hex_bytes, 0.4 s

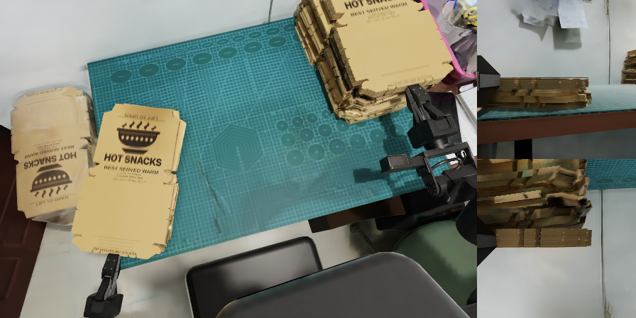R 390 626 331, -23 0 97, 0 -100 0, 0. L -297 778 -31, 10 0 99, 0 100 0, 0. Camera 814, 0 96 27, 100 0 0

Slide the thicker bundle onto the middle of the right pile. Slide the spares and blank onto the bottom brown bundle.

7F692E5AF7FD7EA7FE9FE80D6D65A97FE8148109FE
